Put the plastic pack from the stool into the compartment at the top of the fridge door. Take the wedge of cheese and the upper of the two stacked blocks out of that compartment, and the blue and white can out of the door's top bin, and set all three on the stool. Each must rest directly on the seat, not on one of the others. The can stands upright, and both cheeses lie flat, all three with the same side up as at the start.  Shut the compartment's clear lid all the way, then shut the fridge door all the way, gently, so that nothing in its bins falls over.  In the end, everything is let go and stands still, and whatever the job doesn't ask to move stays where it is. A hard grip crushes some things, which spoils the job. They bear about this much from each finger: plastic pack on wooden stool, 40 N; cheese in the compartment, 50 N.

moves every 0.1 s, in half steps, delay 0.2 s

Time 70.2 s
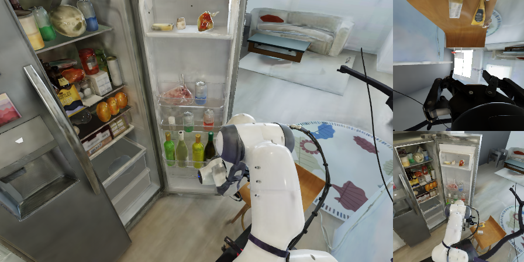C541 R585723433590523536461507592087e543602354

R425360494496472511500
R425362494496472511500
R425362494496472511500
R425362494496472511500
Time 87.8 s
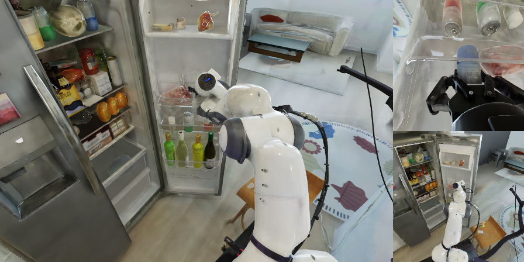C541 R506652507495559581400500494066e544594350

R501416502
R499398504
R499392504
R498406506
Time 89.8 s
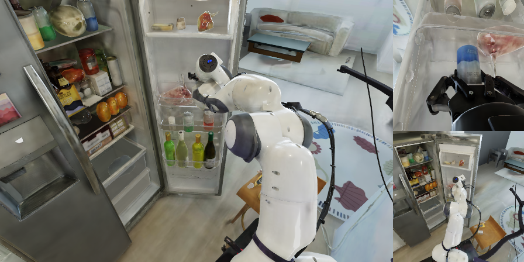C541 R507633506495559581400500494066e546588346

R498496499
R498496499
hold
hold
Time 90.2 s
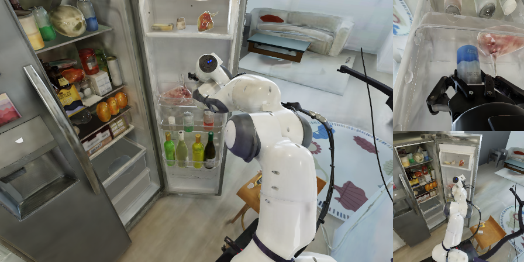C541 R507634507495559581400500495066e546589347

hold
R498500479500502500490
R496500459500506500490
R497500428500512500490
R501498402500518500490
R506496385500520500490
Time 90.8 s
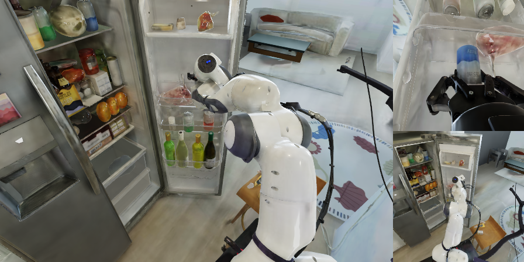C541 R505634506496559581400500495066e545588345

R512494374500522500490
R520496368499522502490
R524500367498522501490
R534508368498524501490
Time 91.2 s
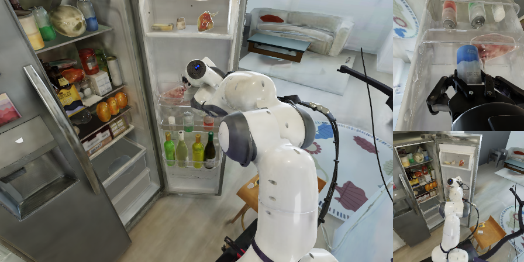C541 R501633495502558582400501502066e542580337

R542514371496526501490
R558526380498526501490
R572534388498526501490
R588546410500526500490
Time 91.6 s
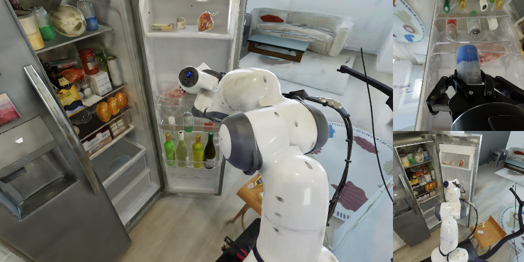C541 R502634480509558581401500511066e541571327

R598552428500524500490
R598552440500522500490
R596554452500520500490
R594552460500518500490
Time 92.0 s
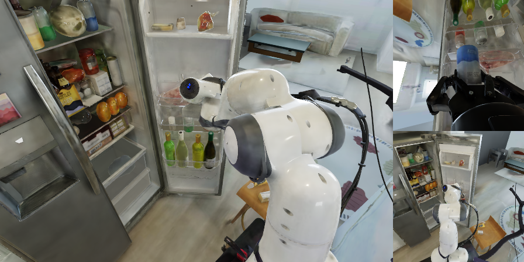C541 R511641471517559579402501521066e542567320

R591550463502518501490
R592550468501516502490
R593550470501516502490
R590552471501516502490
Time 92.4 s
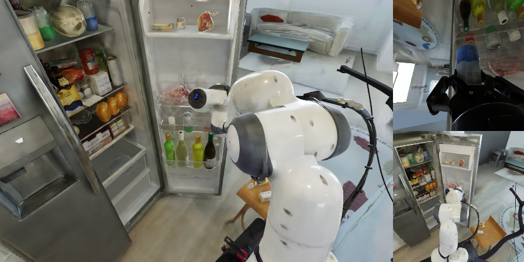C541 R523650468523559577404501528066e544567320

R588554473501514502490
R587558476501514502490
R584560478501514502490
R584562480501514502490
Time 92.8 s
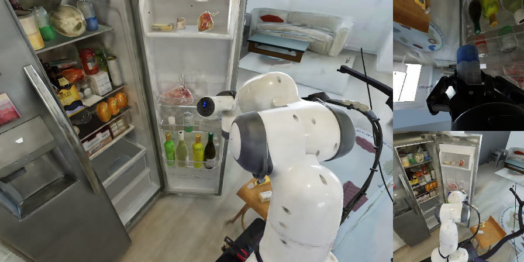C541 R536657465529559575406502535066e545567321

R584562480503514503490
R582560479503512503490
R584560480501512502490
R584560478501512504490
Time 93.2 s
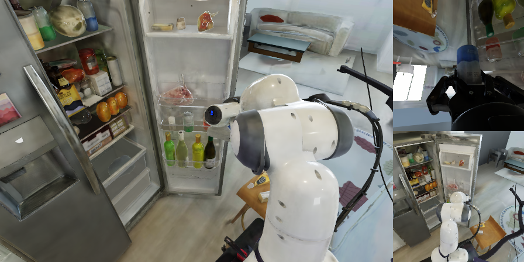C541 R548666464535559573409502541066e546568324

R582560479501512504490
R582560479501512504490
R582562479501512504490
R579560480501512504490
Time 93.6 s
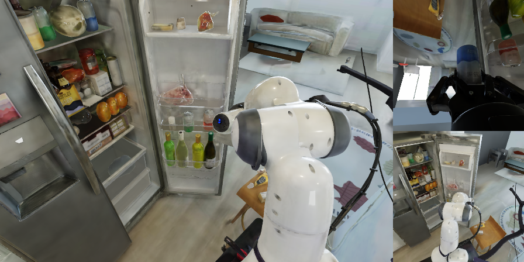C541 R559675462539558571412502547066e547571327

R581560483503512505490
R582558485503512503490
R581556489503512503490
R583556490503514503490
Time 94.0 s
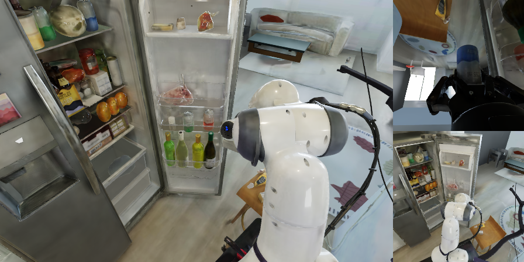C541 R571684460543559568415502552066e549573331

R585556490503514503490
R584556492504514501490
R586556491504512501490
R586558491504514501490
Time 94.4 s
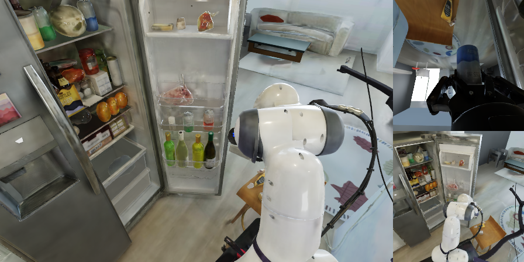C541 R582693458547559565418501558066e551577336

R586556491504514501490
R586556491504514499490
R588556492504514499490
R586556491504512499490
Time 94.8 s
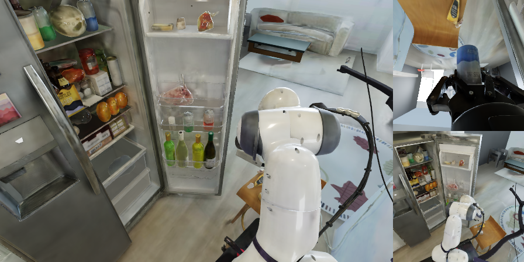C541 R593702457551560562422501563066e554582341

R586556491504512499490
R588558492504514499490
R586556491504514499490e549542525
R582560492504512501490e553544525
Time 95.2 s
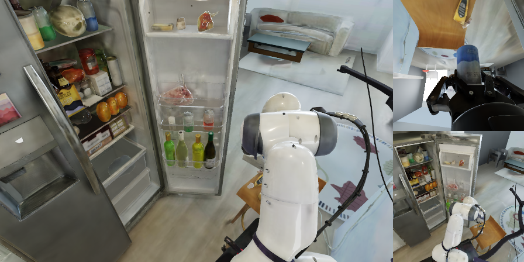C541 R605710456555559559426501567066e557588346

R580566491504512501490
R578566491504512501490
R571570493504512501490
R565576493504510501490e557556520
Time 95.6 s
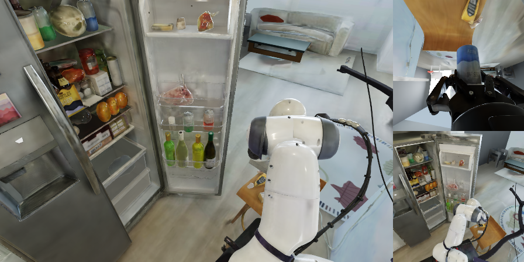C541 R617719454559559555431502572066e563594350

R561576494504510499490e562558517
R559582493506510502490
R559584491504508501490
R556582494504508501490
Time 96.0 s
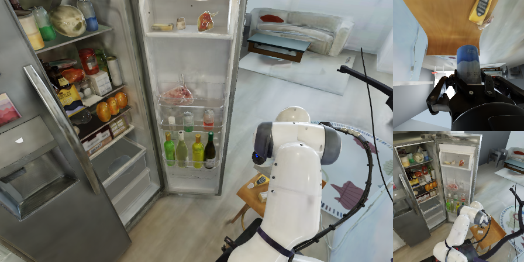C541 R626730453562559552435502576066e570603353

R547586496504508499490e555574511
R543590496506508500490e556578507
R539592495506506502490
R540594493504506501490
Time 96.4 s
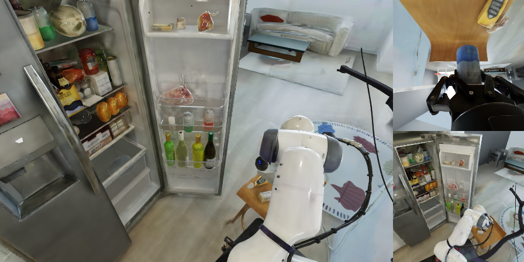C541 R633742451564559549438502579066e576613355

R537592495504504499490
R528592496504504499490e542588498
R521588498e542584494
R517570499
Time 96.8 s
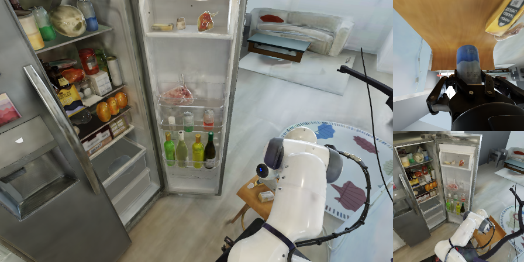C541 R638756450565559547440502580066e582624356

R518560497
R517548499502502499490
R513540500
R508536500e527540487
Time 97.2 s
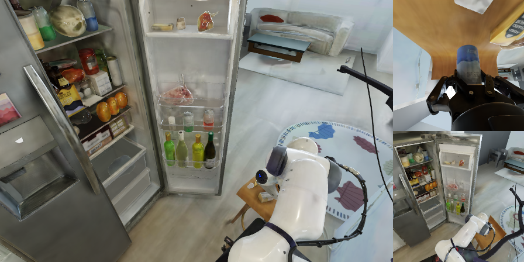C541 R640767449566559547442500581066e586634356

R507532498e529534486
R508524494
R511520493
R511518493
